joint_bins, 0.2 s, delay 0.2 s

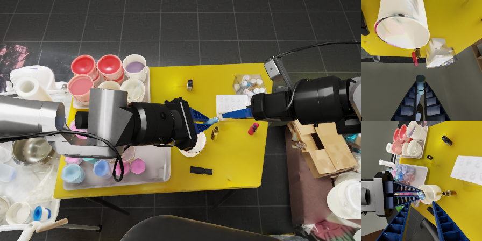R joints -59 -59 30 -89 67 -75 102, 420 -72 175, 2 78 -63, 41 -58 -71, 39. L joints -83 69 -77 -126 -123 -33 61, 409 -16 139, 41 -64 -65, 89 43 14, 10. Camera 137 0 716, 42 8 -91, 19 -98 0

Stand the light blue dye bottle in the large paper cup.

128 132 132 126 132 133 130 83 128 128 128 128 129 128 129 8
